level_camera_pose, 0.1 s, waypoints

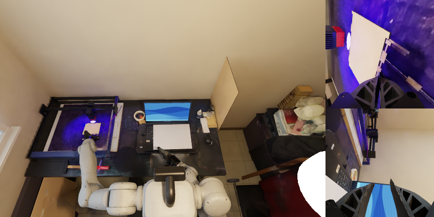R -19 1126 404, -73 -1 68, 0 -100 -1, 30. L -570 1261 568, -32 66 68, 29 75 -60, 0. Camera 1292, 0 84 55, 100 0 0
R495781351427499568500400499030 L357815392468566568529575440000

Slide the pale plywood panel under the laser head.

L358815398468566568529575441000
